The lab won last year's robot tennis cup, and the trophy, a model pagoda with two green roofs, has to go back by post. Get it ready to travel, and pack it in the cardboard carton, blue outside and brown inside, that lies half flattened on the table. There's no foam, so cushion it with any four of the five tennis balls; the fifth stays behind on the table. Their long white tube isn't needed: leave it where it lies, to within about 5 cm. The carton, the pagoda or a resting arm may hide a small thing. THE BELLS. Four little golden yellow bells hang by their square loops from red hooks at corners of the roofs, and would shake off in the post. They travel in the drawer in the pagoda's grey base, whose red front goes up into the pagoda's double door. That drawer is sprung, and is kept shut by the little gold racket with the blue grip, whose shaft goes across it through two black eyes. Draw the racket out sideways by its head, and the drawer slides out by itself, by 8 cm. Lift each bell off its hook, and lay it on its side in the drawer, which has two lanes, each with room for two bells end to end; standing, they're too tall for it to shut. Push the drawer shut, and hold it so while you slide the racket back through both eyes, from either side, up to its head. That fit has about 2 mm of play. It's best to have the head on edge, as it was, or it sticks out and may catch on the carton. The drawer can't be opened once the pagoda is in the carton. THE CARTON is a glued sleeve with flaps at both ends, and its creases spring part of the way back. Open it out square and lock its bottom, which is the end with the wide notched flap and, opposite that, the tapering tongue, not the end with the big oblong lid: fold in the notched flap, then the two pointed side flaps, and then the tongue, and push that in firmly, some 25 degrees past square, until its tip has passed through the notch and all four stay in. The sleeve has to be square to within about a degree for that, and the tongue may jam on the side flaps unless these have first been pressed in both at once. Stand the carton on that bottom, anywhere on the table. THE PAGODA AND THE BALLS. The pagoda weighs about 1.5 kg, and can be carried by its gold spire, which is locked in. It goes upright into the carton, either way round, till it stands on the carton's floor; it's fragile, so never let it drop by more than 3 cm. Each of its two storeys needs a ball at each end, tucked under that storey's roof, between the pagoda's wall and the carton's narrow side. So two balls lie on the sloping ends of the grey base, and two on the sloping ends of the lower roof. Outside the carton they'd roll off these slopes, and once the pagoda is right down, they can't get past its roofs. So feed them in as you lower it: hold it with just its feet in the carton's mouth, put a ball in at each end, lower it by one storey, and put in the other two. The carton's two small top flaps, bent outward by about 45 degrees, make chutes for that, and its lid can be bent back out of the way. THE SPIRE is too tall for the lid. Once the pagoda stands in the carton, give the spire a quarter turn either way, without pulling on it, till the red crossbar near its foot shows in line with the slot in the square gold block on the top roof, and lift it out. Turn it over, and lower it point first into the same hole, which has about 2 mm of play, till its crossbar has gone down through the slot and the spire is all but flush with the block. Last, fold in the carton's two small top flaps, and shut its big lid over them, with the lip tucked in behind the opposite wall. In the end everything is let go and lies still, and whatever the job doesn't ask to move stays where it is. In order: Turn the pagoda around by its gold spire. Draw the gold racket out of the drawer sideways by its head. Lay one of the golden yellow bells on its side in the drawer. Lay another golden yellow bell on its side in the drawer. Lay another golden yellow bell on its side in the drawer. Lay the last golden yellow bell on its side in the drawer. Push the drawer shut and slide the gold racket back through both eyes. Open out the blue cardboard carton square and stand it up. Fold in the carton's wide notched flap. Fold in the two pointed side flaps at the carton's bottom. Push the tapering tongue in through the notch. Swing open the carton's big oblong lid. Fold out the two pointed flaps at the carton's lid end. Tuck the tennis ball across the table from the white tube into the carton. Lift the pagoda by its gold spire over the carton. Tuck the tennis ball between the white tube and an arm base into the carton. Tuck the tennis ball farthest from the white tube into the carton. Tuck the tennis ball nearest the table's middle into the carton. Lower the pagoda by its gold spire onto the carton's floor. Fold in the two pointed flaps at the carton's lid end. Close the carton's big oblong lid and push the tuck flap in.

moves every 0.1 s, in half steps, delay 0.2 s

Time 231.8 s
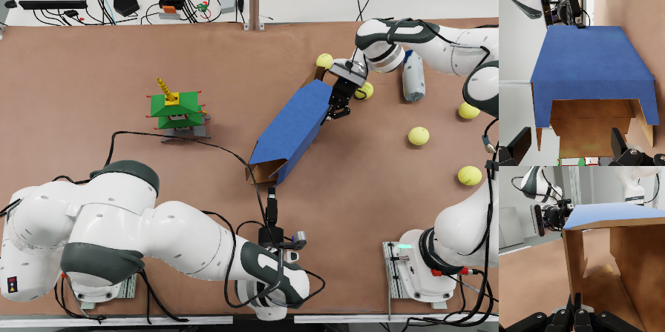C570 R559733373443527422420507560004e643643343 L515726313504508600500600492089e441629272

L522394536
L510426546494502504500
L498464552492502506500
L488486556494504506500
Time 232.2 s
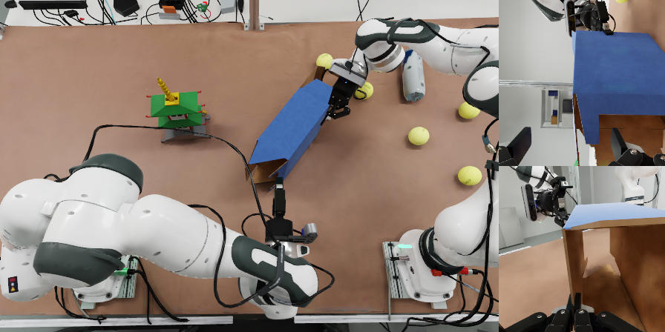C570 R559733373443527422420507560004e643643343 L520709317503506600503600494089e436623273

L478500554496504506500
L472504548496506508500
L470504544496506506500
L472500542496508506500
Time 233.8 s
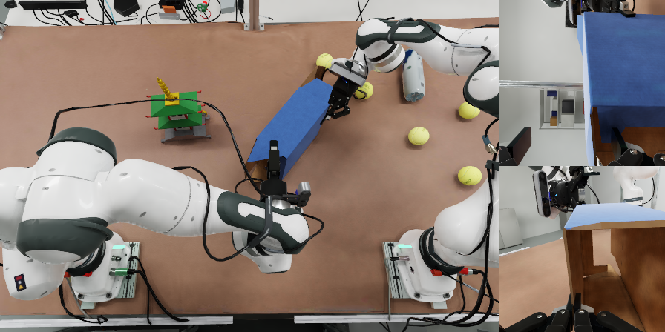C570 R559733373443526422421507561004e643643343 L516705342503507600502600493089e429617281

L508502488496502504500
L506504462496502504500
L506504436496502502500
L502506412
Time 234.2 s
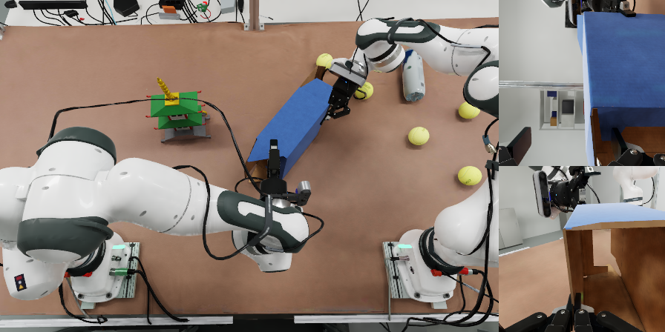C570 R559733373443526422421507561004e643643343 L516705342503507600502600493089e429617281

L496524412
L486546420496496504500
L480576444496494504500
L478602464496492502500
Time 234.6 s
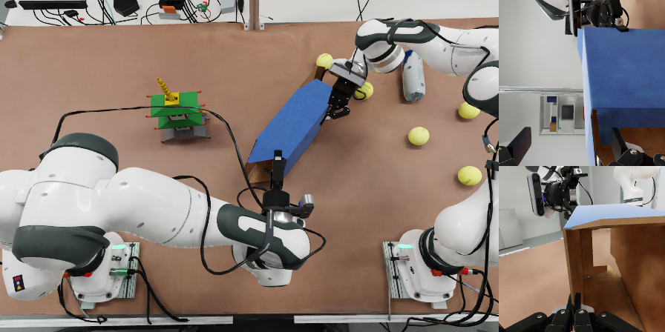C570 R559733373443526422421507561004e643643344 L519705332507508599501600492089e430617278

L476598478496490500500
L480602484496490500500
L488594484498490498500
L494584482498490498500
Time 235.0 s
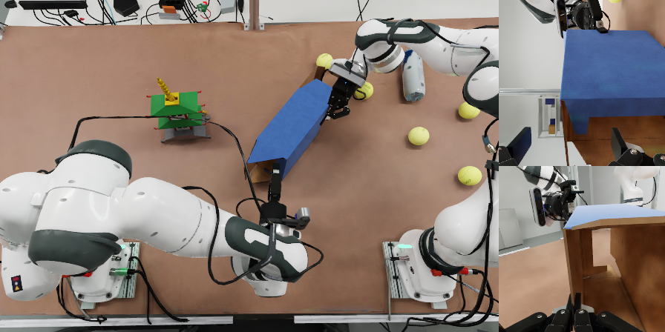C570 R559733373443526422421507560004e643643344 L517715327508509599499600491089e434621277

L496562484500492498500
L498554484500492498500
L498548486500494496500
L496544488500494496500
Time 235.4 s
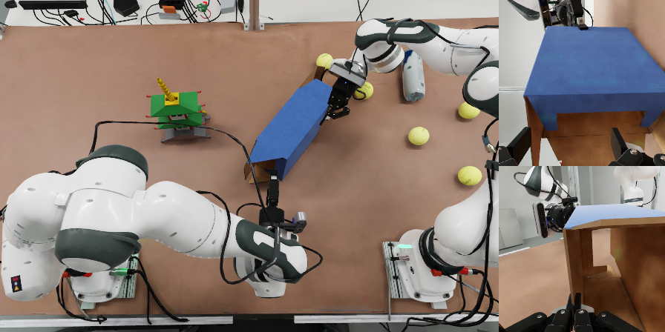C570 R559733373443526422421507560004e643643344 L517726326506510599499600490089e439627278

L496542488502494498500
L496538490502494498500
L496536490502494498500
L496534488502494496500
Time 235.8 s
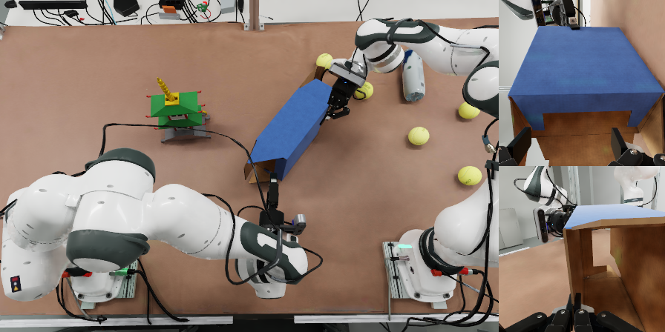C570 R558733373443526422421507560004e643643344 L517731325506510599499599490089e441630278

L496532488502496496500
L496530490
L496524490
L498518492
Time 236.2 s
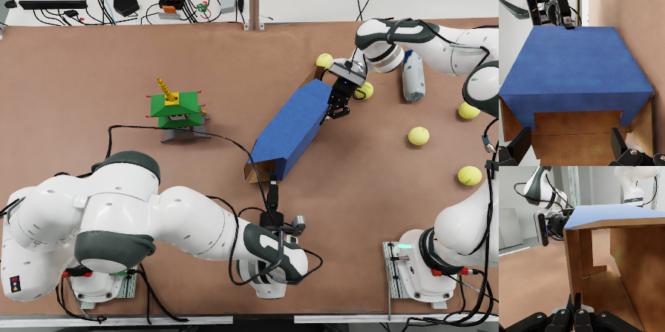C570 R558733373443526422421507560004e643643344 L517734325506510599499599490089e442633278

L498514492
L498512492
L498512492
L498512492
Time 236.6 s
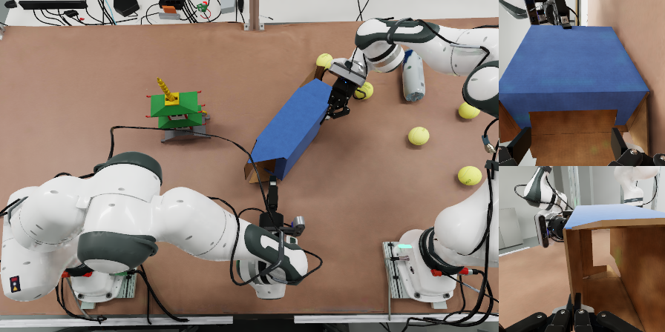C570 R559733373443526422421507560004e643643344 L516735325506510599499599490089e443634277

L498512492
L498510494
L496506498
L496502500
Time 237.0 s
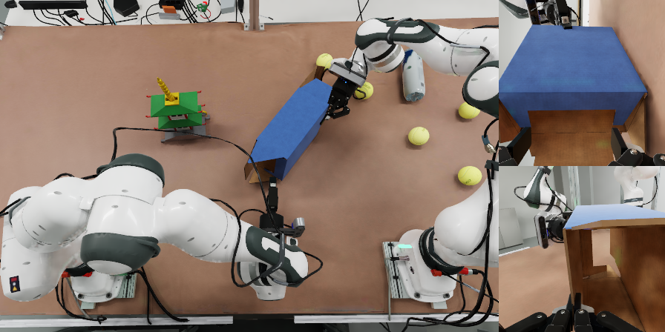C570 R559733373443526422421507560004e643643344 L517736324505509599500600491089e444635277

L496498502
L496496502
L496498500
L494498500
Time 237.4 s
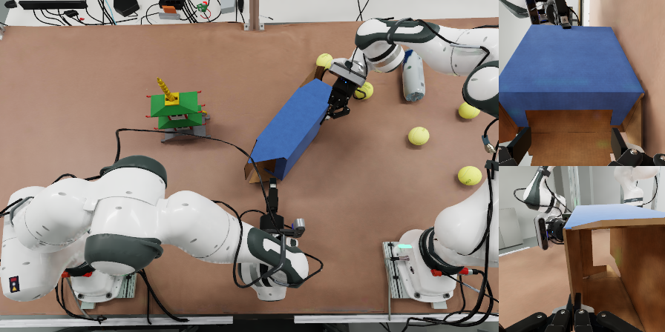C570 R559733373443526422421507560004e643643344 L517737324505508600501600491089e445636277

L494498500
L494498500
L496498500
L496498500
L498496500
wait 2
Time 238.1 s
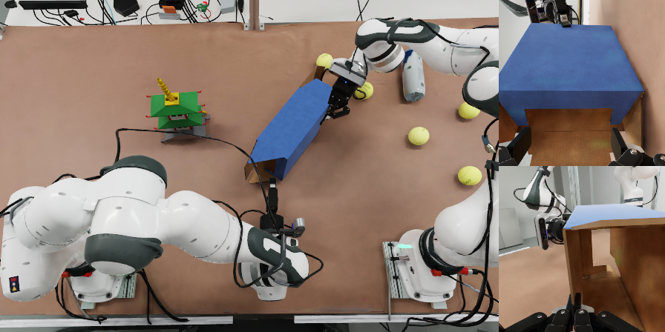C570 R559733373443526422421507560004e643643344 L516737324504509600501600491089e444636277

hold
L484496508498512502500
L470496516498526502500
R500474498 L456496524498540502500
R500448498502500502496 L450494532500550500500
R500422498 L458492524500542500500
R498402496502500504496 L472492512498530500500
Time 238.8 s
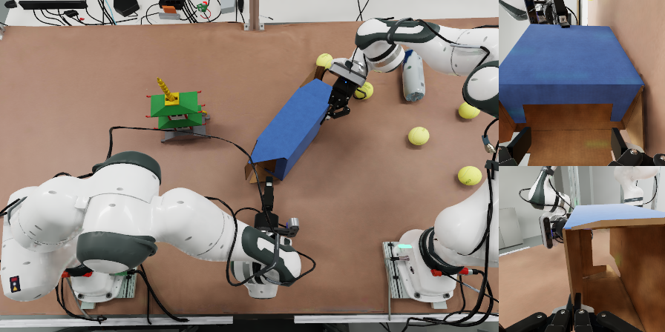C570 R559733373443526422420507560004e643643343 L513737326512509599500600491089e442632278

R496390494 L492494500498520500500
R492386490498504508496 L508496494498516500500
R490386488496506510496 L514500494498514498500
R488388488496506512496 L514502494500514498500
